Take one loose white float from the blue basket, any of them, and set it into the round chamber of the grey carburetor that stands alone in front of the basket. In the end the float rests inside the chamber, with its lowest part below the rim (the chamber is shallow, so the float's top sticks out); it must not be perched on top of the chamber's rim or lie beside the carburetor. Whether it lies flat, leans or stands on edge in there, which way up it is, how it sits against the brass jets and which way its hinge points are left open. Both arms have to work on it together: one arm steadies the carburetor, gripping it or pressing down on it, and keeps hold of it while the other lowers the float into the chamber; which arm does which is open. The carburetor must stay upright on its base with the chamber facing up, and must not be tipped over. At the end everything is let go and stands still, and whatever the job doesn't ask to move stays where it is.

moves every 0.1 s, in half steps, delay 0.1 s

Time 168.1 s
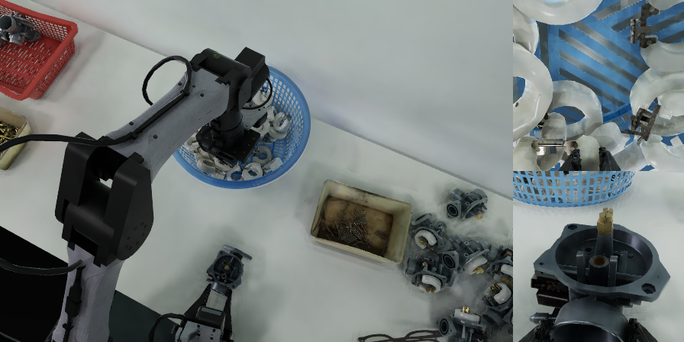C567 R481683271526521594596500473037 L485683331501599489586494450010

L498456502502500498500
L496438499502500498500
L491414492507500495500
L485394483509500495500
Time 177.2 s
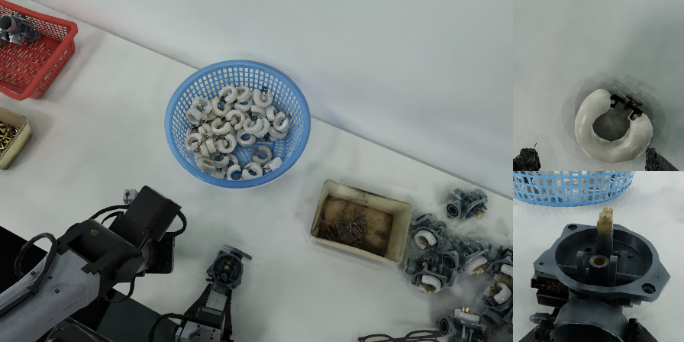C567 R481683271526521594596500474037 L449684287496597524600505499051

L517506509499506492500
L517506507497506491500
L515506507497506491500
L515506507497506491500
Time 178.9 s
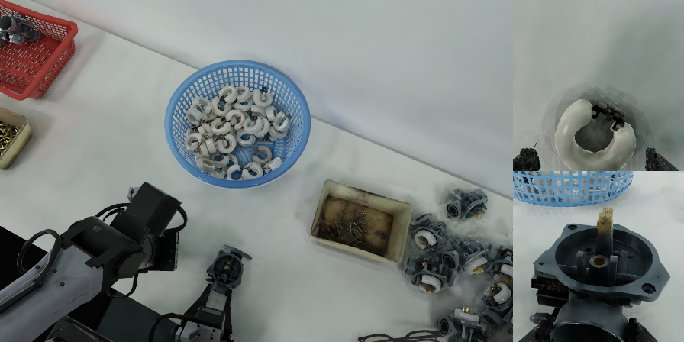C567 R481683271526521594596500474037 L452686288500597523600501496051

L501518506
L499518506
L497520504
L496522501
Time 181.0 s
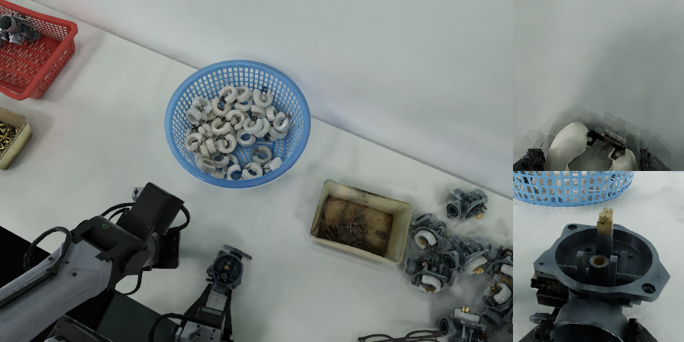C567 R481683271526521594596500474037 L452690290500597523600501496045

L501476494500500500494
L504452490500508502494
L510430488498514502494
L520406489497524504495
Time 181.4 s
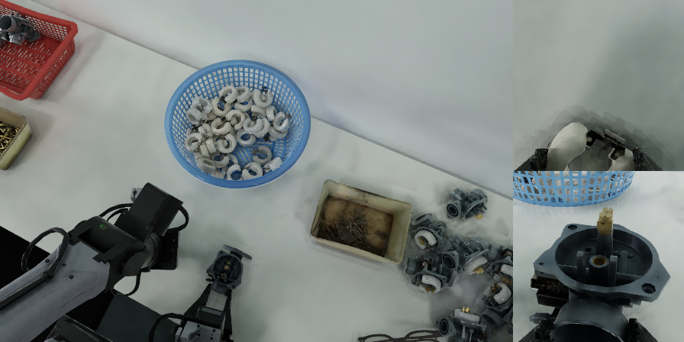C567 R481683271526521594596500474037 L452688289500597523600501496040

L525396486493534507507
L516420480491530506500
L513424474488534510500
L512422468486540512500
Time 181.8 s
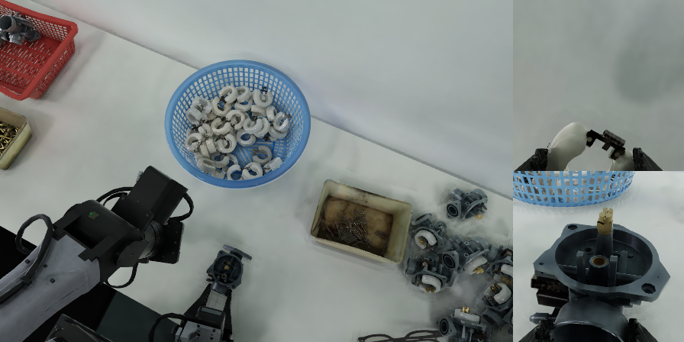C567 R481683271526521594596500474037 L455675291502597523599502483040

L515428472488536508500
L516432476486540508500
L511444470482546511500
L515454472482552511500
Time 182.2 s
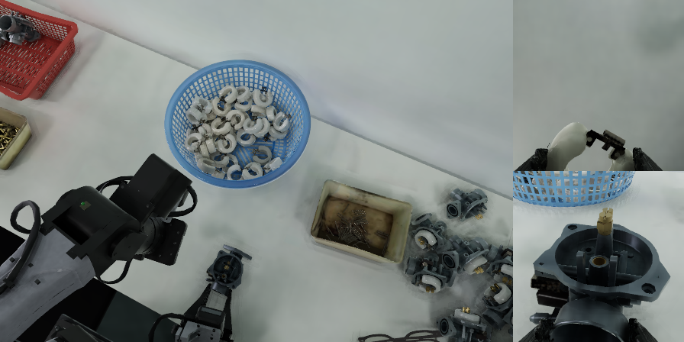C567 R481683271526521594596500474037 L458665290502598520594505467040

L517464475482556509500
L512478476482558509500
L514484478482560509500
L516486480485560505500
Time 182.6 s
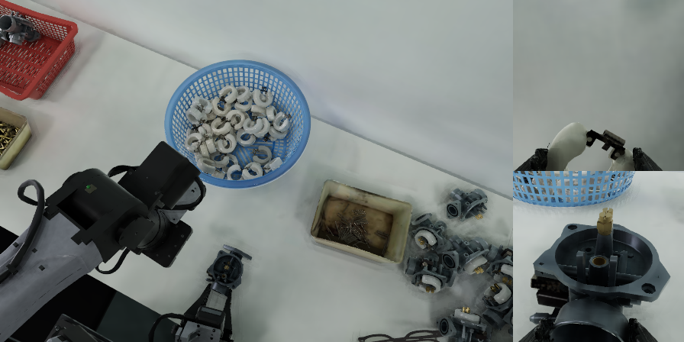C567 R481683271526521594596500474037 L460661289501599512583506444040

L518486481485560503500
L517486483486560502500
L519484483484560501500
L519484483484562501500
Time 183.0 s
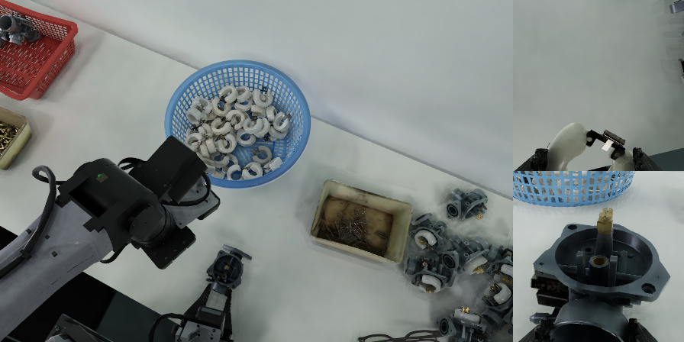C567 R481683271526521594596500474037 L462662288501600506565504424040

L520484481484562499500
L518484481484562499500
L518486479484562497500
L520486479482562497500
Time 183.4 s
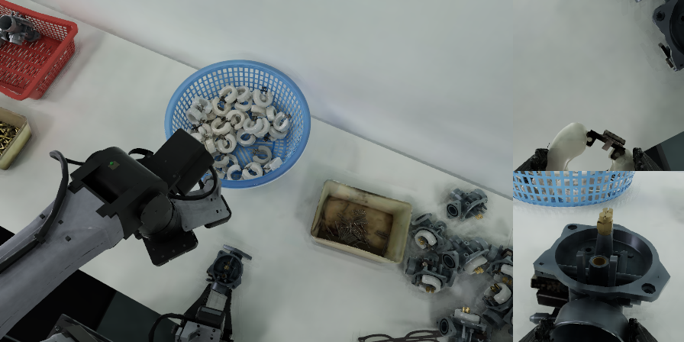C567 R481683271526521594596500474037 L464661289502600500542500409040

L520486479482560497500
L520484479483560495500
L518484477483560495500
L519484475483562493500
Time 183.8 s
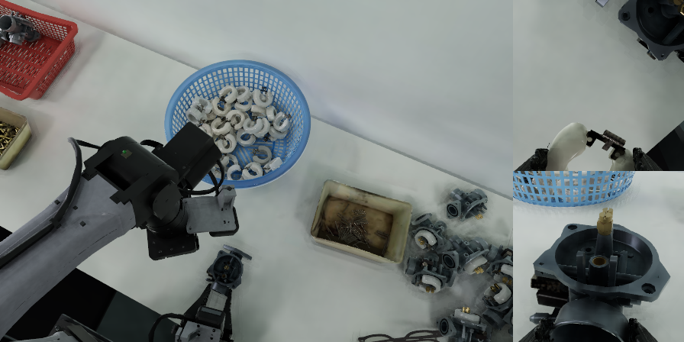C567 R481683271526521594596500474037 L467662289502600495516494401040

L519484475481562493500
L519484475481560493500
L519484475481560493500
L517484475481560491500
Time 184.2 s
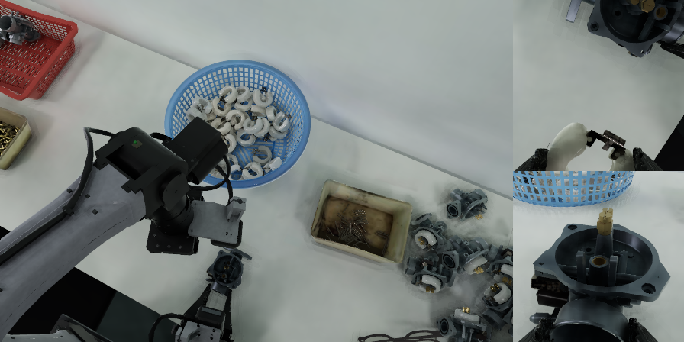C567 R481683271526521594596500474037 L469662289503599489488489401040

L517484473479560490500
L517484473479560490500
L515484472480560488500
L515484470480560488500
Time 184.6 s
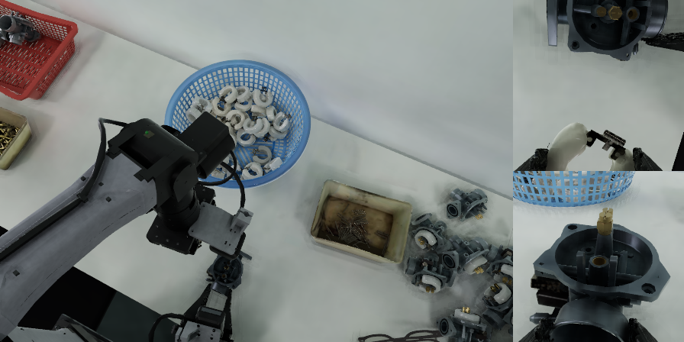C567 R481683271526521594596500474037 L472662289503599483462486409040

L516484468478560488500
L520486469478560486500
L522488467478558486500
L529492462478558486500
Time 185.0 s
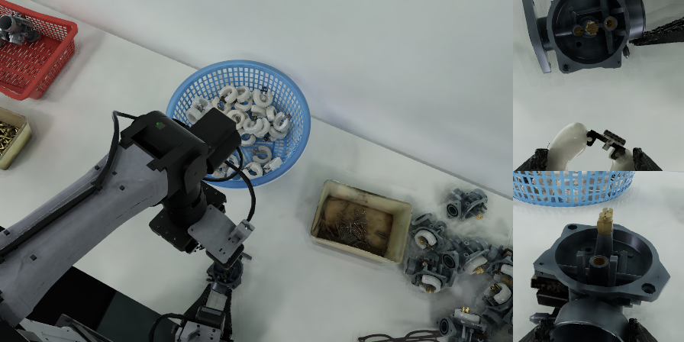C567 R481683271526521594596500474037 L475662289504597478438485423040

L536496460478556486500
L529494462480542488500
L527494464481534491500
L524492470483528491500
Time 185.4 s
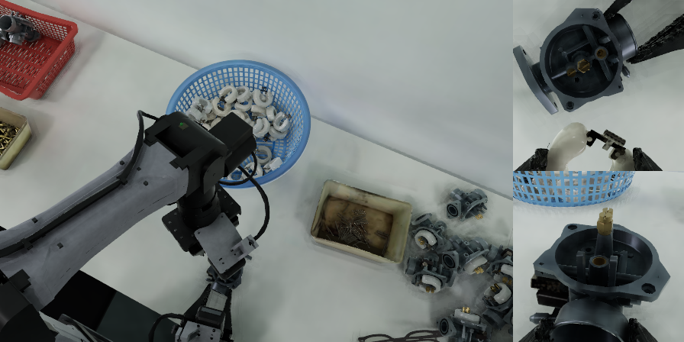C567 R481683271526521594596500474037 L479664287503596472420486441040

L526492470485528491500
L526492470485524493500
L521490473487518494500
L521490475487516494500
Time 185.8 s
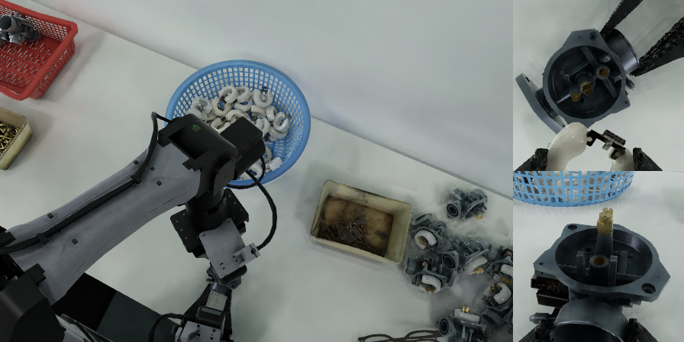C567 R481683271526521594596500474037 L482666285503595469414487451040

L520492477487516494500
L524494478487518494500
L522492478489516494500
L518490479490510496500
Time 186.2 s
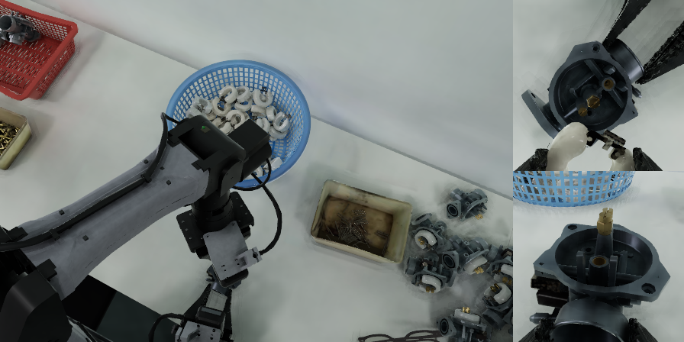C567 R481683271526521594596500474037 L484667284503594467410488458040

L513486482490506496500
L511486484490504496500
L511486486490504498500
L509486485492502499500
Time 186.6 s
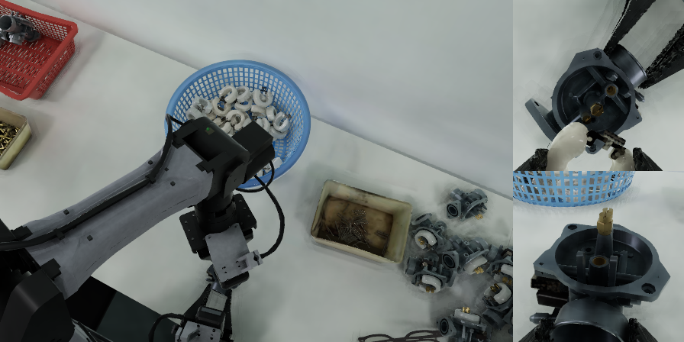C567 R481683271526521594596500474037 L485667284503594466409489461040

L505488483492502501500
L497492481491500503500
L495494485493500503500
L494496491
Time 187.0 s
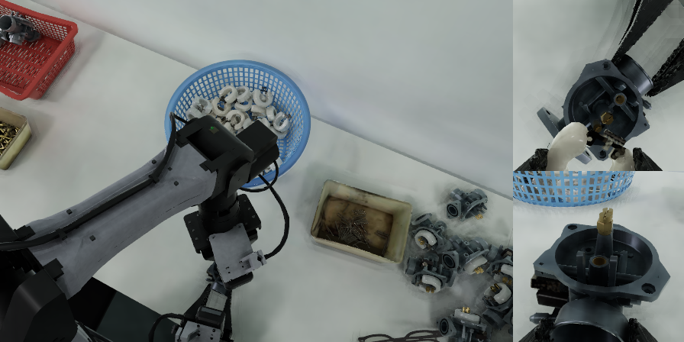C567 R481683271526521594596500474037 L487665283504593464408490462040

L495498495
L496500499
hold
hold
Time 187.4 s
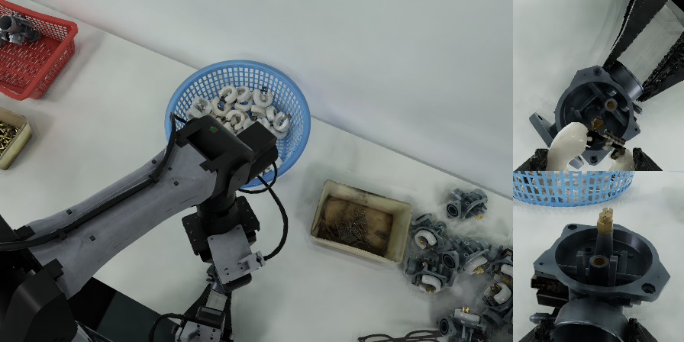C567 R481683271526521594596500474037 L486665282503593462408488462040

hold
L500506498504498503500
L501510494505498505500
L499510492505496505500
L497516491507494507500
L495520493511492508500
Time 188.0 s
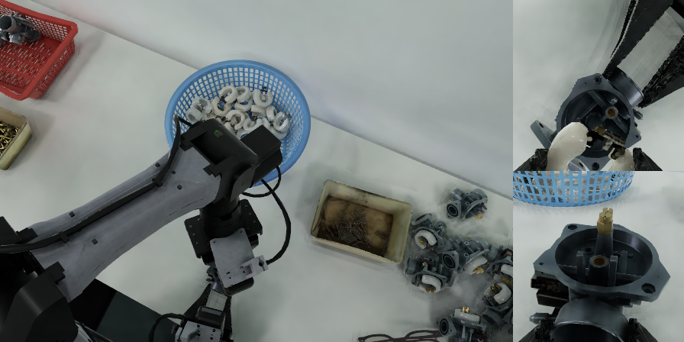C567 R481683271526521594596500474037 L487665280502593462408487463040

L495520495511492508500
L495514503513494504500
L496508511514494502500
L496506513514494500500
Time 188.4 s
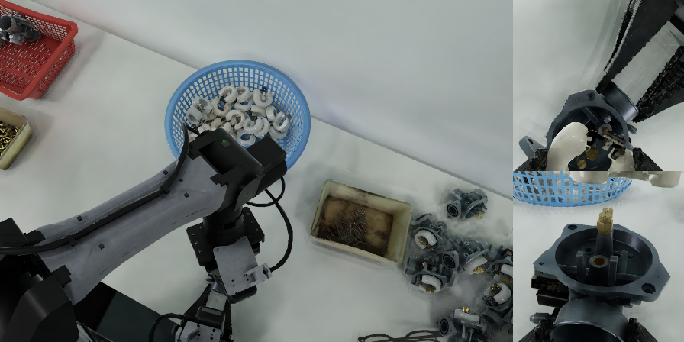C567 R481683271526521594596500474037 L487667278500592462409484462040

L494506511512496500500
L494506511512496500500
L496502510510496500500
L499500508508498499500
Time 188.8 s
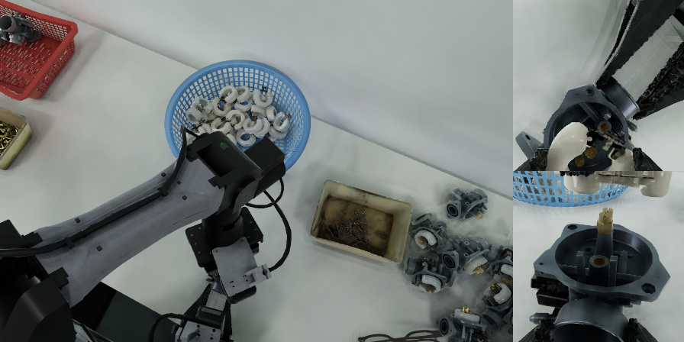C567 R481683271526521594596500474037 L486668279500593464410484460040

L501500506
hold
hold
hold
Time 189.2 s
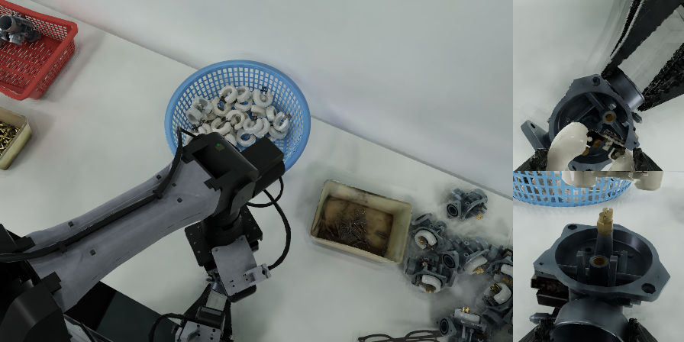C567 R481683271526521594596500474037 L486668280500595467410486459040

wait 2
L498504498
L498506500
L498512500
L500518502
L500522502
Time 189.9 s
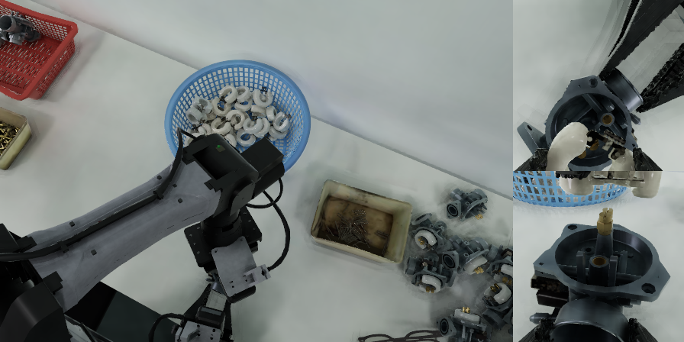C567 R481683271526521594596500474037 L486669279500594467410486459040

L501524504
L501518504
L501520504
L501520504
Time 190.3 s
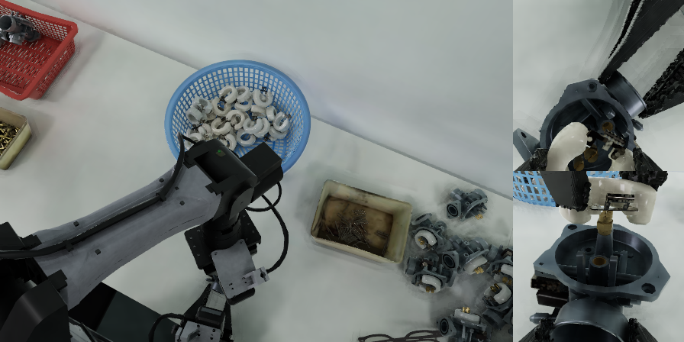C567 R481683271526521594596500474037 L486671279500594467410486459040

L501520504
L501520504
L501522504
L500520502
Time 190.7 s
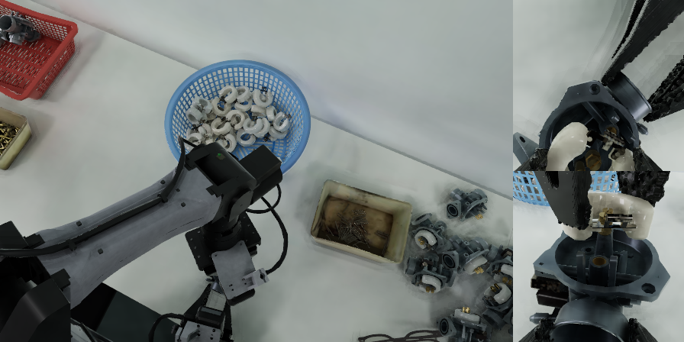C567 R481683271526521594596500474037 L486673279501595467410486459040

L501514504
L499512504
L499510504
L500510502
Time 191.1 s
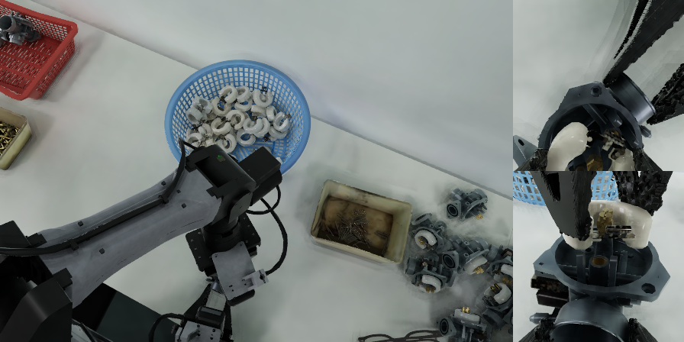C567 R481683271526521594596500474037 L486674279501595468410487459040

L500510502
L500510502
L498508502
L500506500
hold
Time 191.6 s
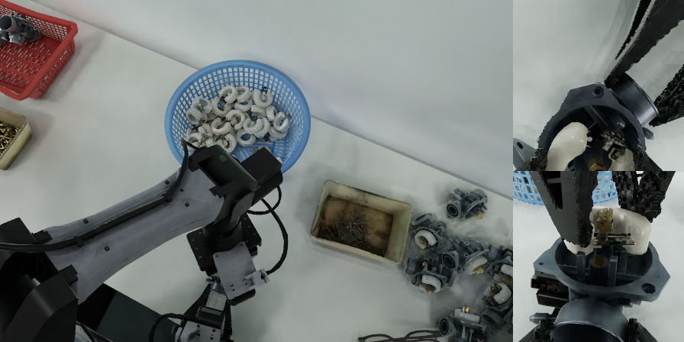C567 R481683271526521594596500474037 L486675279500594467410486459040

hold
hold
L500500500500500500514
L500500500500500500510
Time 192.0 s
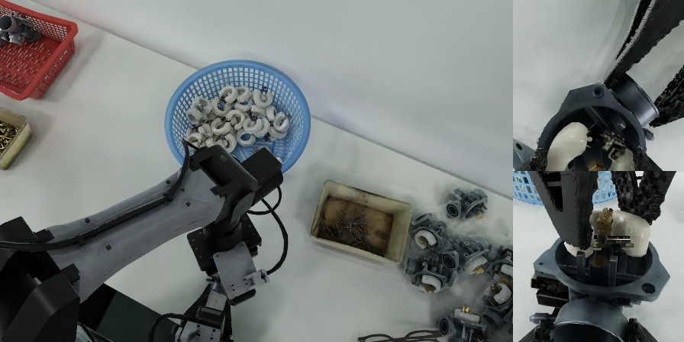C567 R481683271526521594596500474037 L486675279500594467410486459042

L500500500500500500505
hold
hold
hold
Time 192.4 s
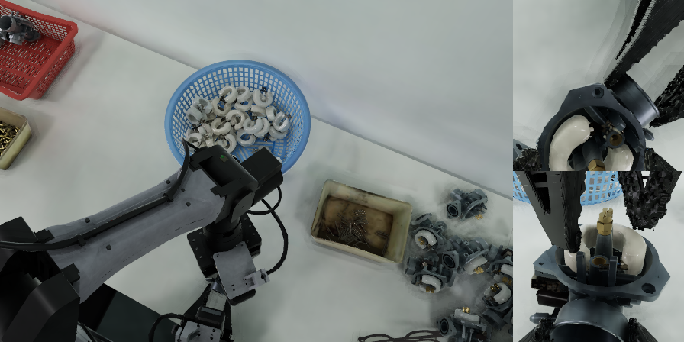C567 R481683271526521594596500474037 L486675279500594467410486459050

hold
L500494500
L500486500
R500500500500500500517 L500470500
R500500500500500500517 L500456500
R500500500500500500511 L500430500500500498500
L496412499502500498500
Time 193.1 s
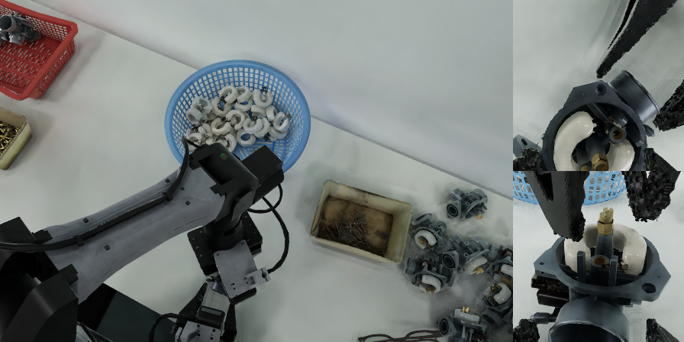C567 R481683271526521594596500474053 L487673280501595467410486459050

R497498491 L493396495507500493500
R495496481 L489384492512500490500
R497496483 L486406489510500490500
R495486471 L487408492515498486500
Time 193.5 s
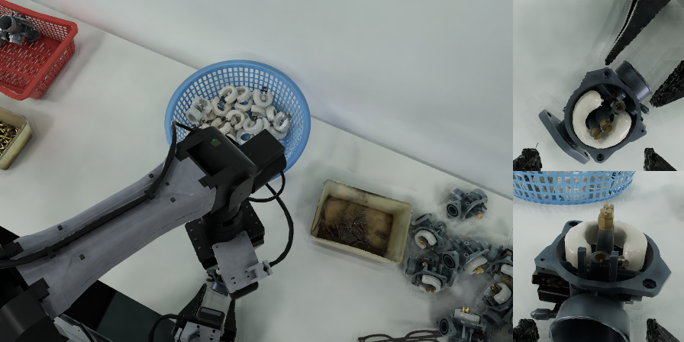C567 R480684270525522594597500474053 L488662281504596471409491458050

R496474463 L487414494517498485500
R498470467 L490426496517498487500
R502452464504506499500 L492426499517498485500
R507438463505508497500 L492432499517498487500
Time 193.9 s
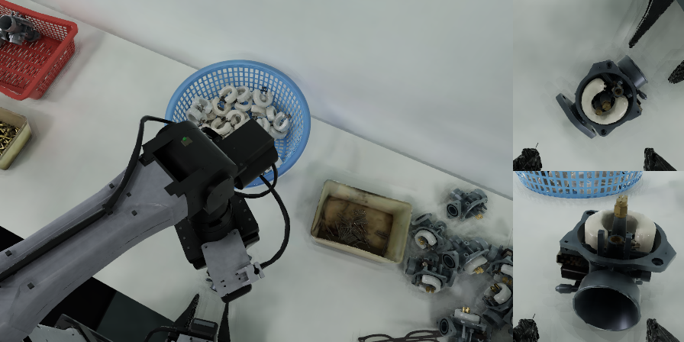C567 R478682266522523595597501477053 L487653281511597477409500458050

R506436467505508497500 L494444499514498490500
R506444477507508497500 L494454497512498492500
R513464484505508493500 L494464497507498495500
R517474485504508490500 L494470497505498495500
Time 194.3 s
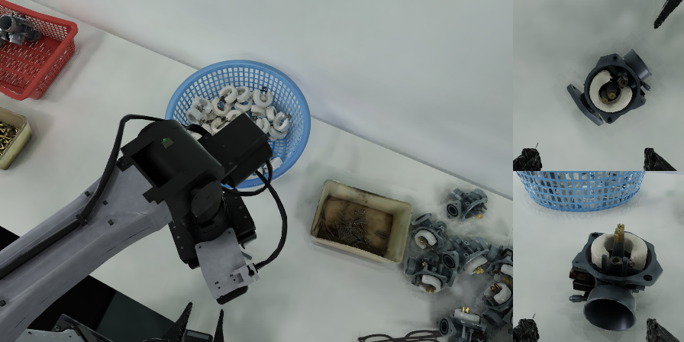C567 R477675262522524595597503476053 L487649281514597481409505458050

R511468486505506495500 L494470497505498495500
R506462487507506497500 L494470497507498495500
R506464491508506499500 L496474497505498495500
R505470495509506497500 L496482497
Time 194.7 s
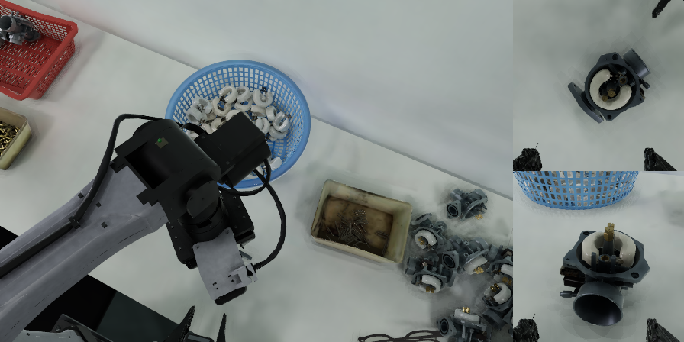C567 R477674260523525594597501476053 L487647281515597483409507458050

R507474495509506497500 L498492498
R505474497509506497500
R505474497509506497500
R503474496509504497500
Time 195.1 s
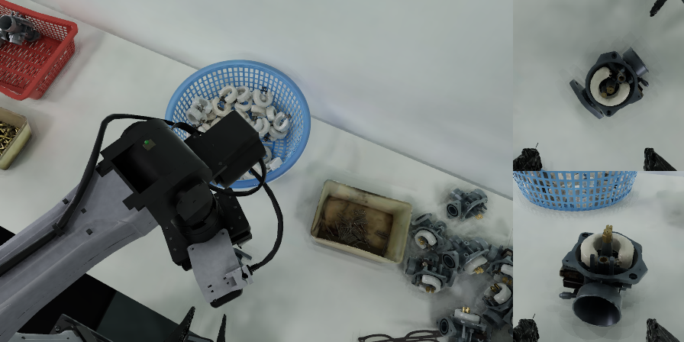C567 R477673260524524594597501475053 L486645281516597484410508458050

R505478497506504499500
R504484499
R502492498
hold
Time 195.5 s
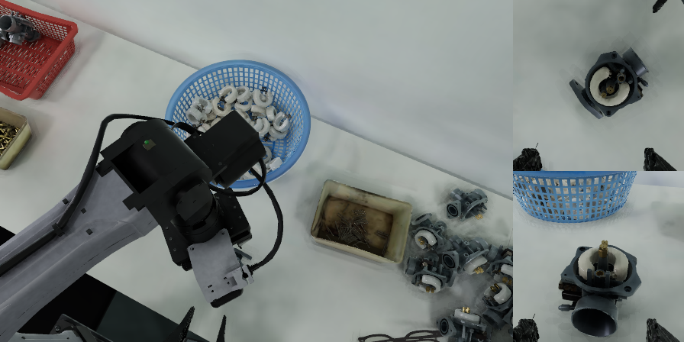C567 R478670260526521594596501473053 L486645281516597484410508458050

hold
hold
hold
hold
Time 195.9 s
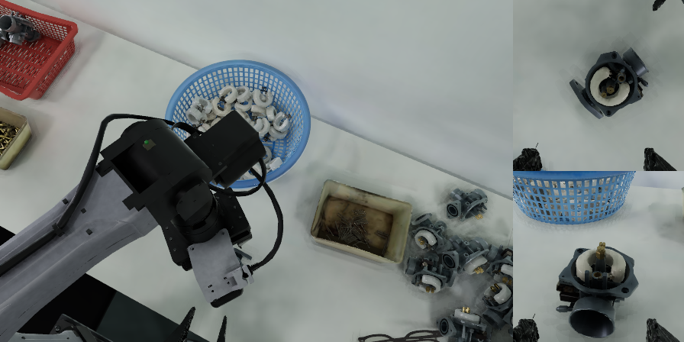C567 R478670260526521594596501473053 L486645281516597484410508458050

hold
hold
hold
hold
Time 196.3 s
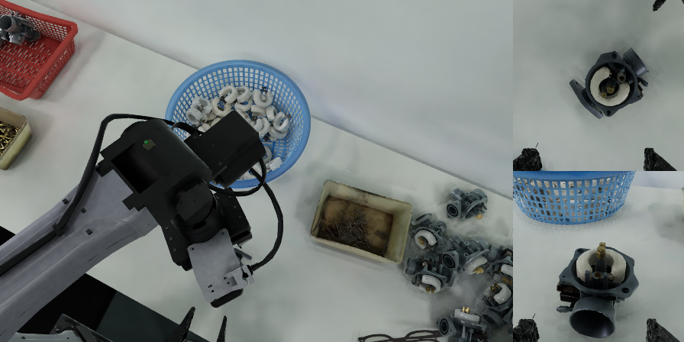C567 R478670260526521594596501473053 L486645281516597484410508458050

hold
hold
hold
hold
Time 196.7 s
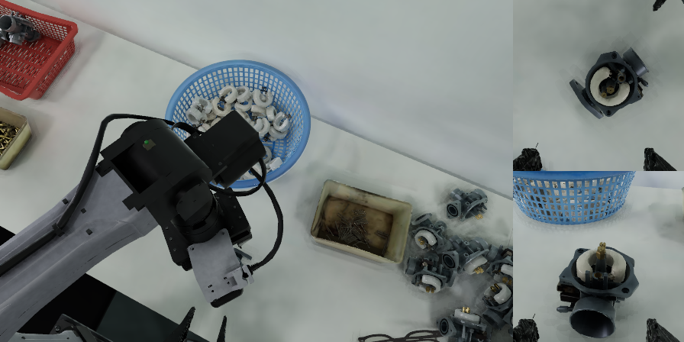C567 R478670260526521594596501473053 L486645281516597484410508458050

hold
hold
hold
hold
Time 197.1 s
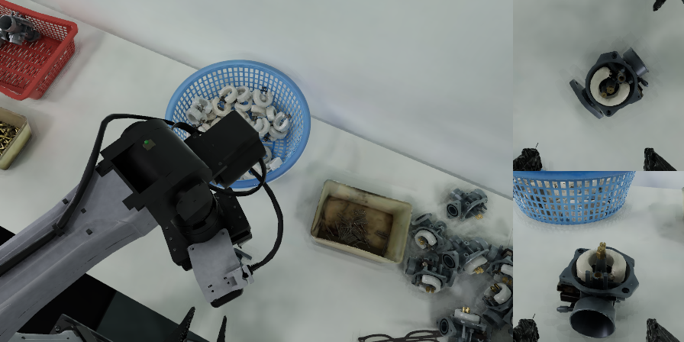C567 R478670260526521594596501473053 L486645281516597484410508458050

done
